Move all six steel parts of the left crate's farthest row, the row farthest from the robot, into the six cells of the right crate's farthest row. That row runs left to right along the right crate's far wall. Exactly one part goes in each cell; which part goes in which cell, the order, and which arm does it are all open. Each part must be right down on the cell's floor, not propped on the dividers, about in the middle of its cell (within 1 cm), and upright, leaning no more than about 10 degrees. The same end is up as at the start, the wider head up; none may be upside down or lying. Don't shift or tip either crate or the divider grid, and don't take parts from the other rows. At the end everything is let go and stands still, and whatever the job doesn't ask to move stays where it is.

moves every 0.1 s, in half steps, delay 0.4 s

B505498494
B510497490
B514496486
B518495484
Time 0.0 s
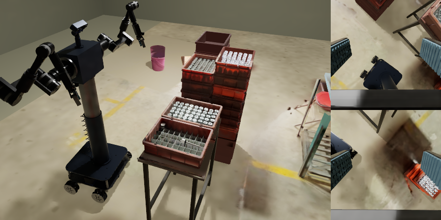C535 R376707561531595491533481407086 L455706794530595491532481407086 E500537

B518495483
B519494483
B518494483
B518494483
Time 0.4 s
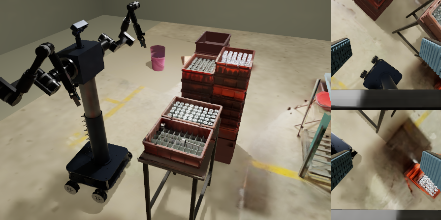C535 R376707559531595491531481407086 L459706790530595490531481407086 E500537

B518494482
B518495482
B519495482
B519495482
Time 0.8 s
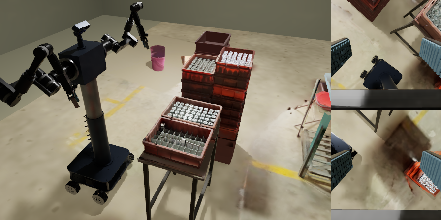C535 R375707555531595490528481406086 L466706783530595489528481406086 E500537

B519494483
B519494483
B518494483
B518494483
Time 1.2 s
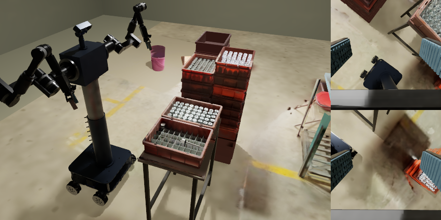C535 R374707550530595489525481405086 L473706776529595488524481405086 E500537

B518495483
B518495482
B519495482
B519494483
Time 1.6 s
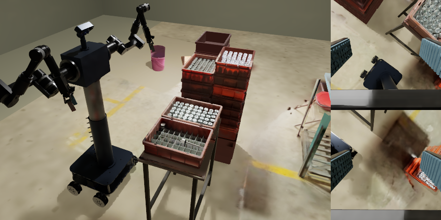C535 R373707546530595488522481404086 L479706768529595487521481404086 E500537

B519494483
B519494483
B518495483
B518495482
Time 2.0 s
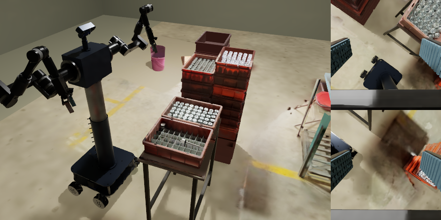C535 R372707543529595487519481404086 L485706761529595487518481404086 E500537

B518495482
B518494482
B519494482
B519494483
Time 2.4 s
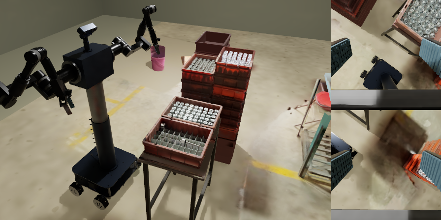C535 R371707538529595486515481403086 L492706752528595485515481403086 E500537

B519495483
B518495483
B518495483
B518495482
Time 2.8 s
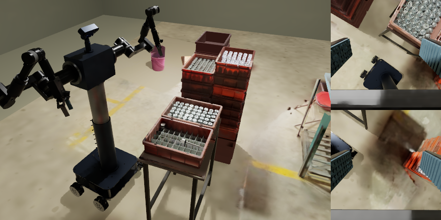C535 R369707534528595485512481403086 L497706744528595485512481403086 E500537

B518494482
B519494482
B519494483
B519495483
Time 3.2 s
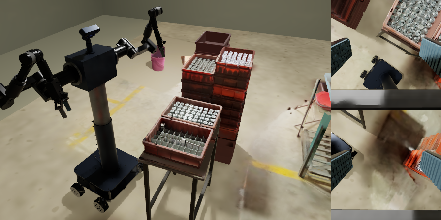C535 R368707530528595484509481402086 L503706735527595484508481402086 E500537

B519495483
B518495483
B518495482
B518495482
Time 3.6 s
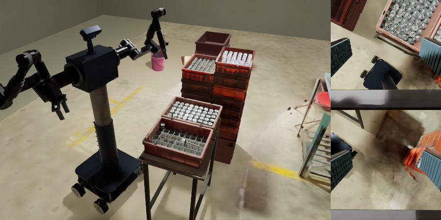C535 R366707525527595483505481402086 L508706727527595483505481402086 E500537

B518495482
B519494482
B519494483
B519494483
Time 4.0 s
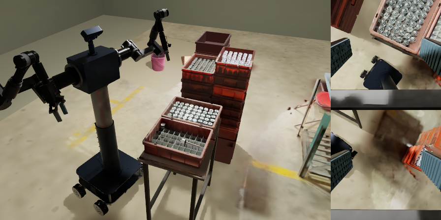C535 R364707522527595482502481402086 L512706718526595482502481402086 E500537

B519495483
B519495483
B518495482
B518495483
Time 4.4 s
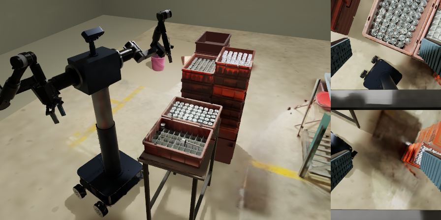C535 R362707518526595481499481402086 L516706710525595481499481402086 E500537

B518495482
B519495482
B519495482
B519494483
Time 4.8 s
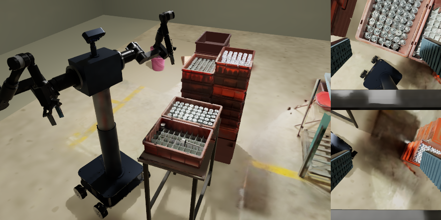C535 R360707514526595480496481402086 L521706701525595480496481402086 E500537

B519494483
B519494483
B519495483
B519495482
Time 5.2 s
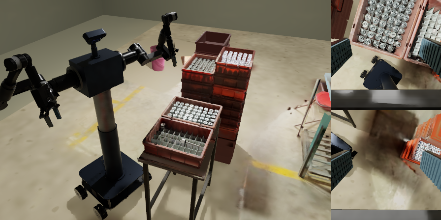C535 R358707510525595479492481402086 L525706690524595479492481402086 E500537

B518495482
B518495482
B518495482
B519495483
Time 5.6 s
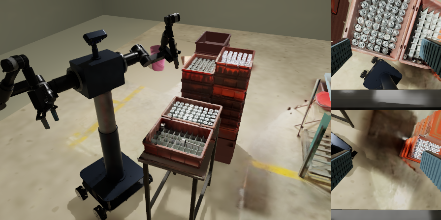C535 R355707506524595479489481402086 L528706681523595479489481403086 E500537

B519495483
B519495483
B519495483
B518495483
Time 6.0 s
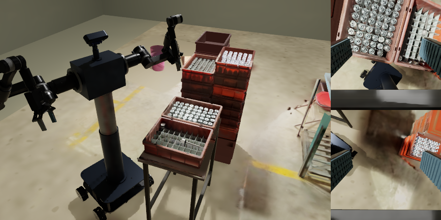C535 R353707503523595478486481403086 L532706671523595478485481403086 E500537

B518495483
B518495482
B519495482
B519495482
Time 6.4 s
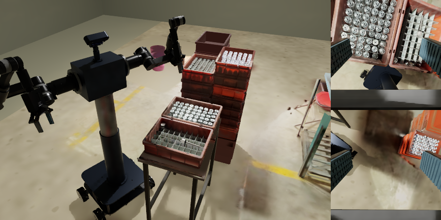C535 R350707499523595477483481403086 L535706662522595477482481403086 E500537

B519495483
B519495483
B519495483
B519495482
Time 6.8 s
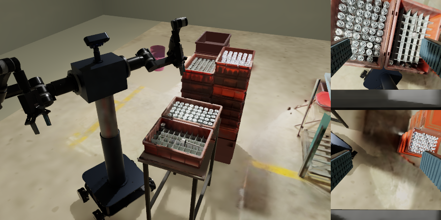C535 R347707496522595476479481404086 L537706652521595476479481404086 E500537

B519495482
B518495482
B518495483
B518495483
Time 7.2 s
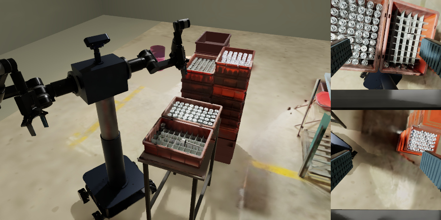C535 R345707492521595476476481405086 L540706643520595476476481405086 E500537

B519495483
B519495483
B519495482
B519495482
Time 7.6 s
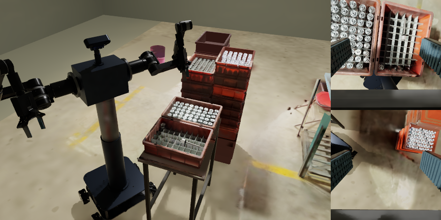C535 R341707489520595475473481406086 L541706633519595475473481406086 E500537

B519495482
B519495483
B519495483
B518495483
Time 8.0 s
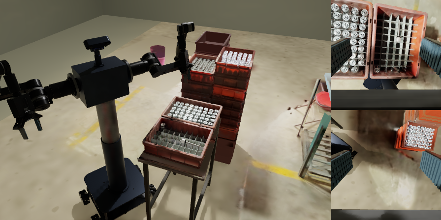C535 R338707486519595474470481407086 L543706623519595474470481407086 E500537

B518495483
B518495482
B519495482
B514496487
